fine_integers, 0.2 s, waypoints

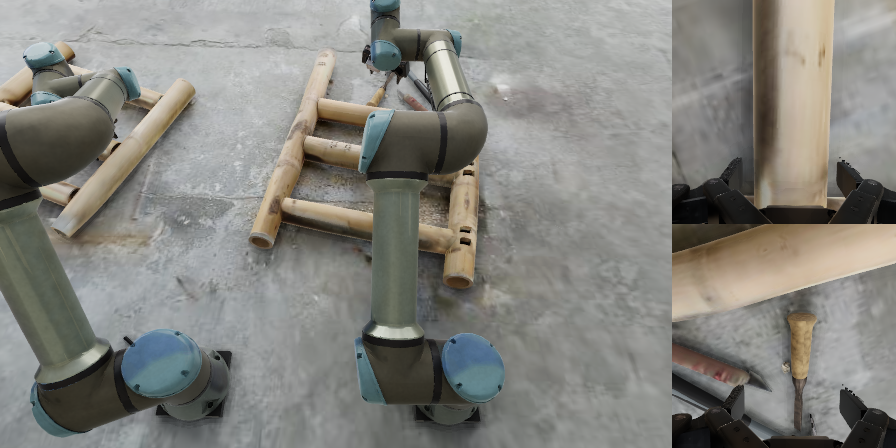R 920 -184 110, 27 -13 -95, 45 89 0, 87. L 643 653 48, 1 0 -100, 94 -35 0, 87. Camera -155 -17 952, 52 -1 -85, 1 -100 2
92040,-18409,10950,6535,27611,-984,8730,64333,65348,4761,25765,17938,78,8697

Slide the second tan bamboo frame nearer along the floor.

92040,-18407,10954,6534,27605,-979,8760,64249,65340,3435,25768,17947,9,8760
